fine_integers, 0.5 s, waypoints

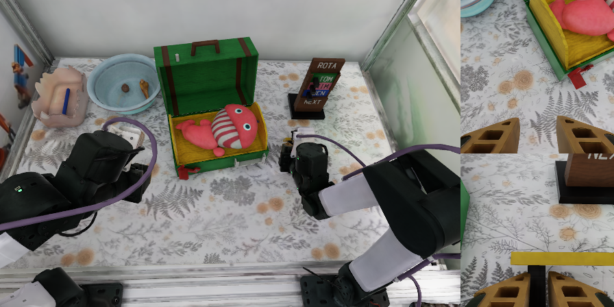R 378 -229 39, 88 0 -47, 0 -100 0, 12. L 242 164 182, 62 -16 -77, -25 -97 0, 26. Camera -5 1 702, 48 -7 -88, -4 -100 6
37822,-22864,3940,26947,2,16079,1171,24182,16374,18171,28549,-3618,10269,2650

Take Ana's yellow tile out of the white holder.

37570,-22914,2411,26760,134,16639,0,24168,16387,18158,28554,-3620,10264,2668
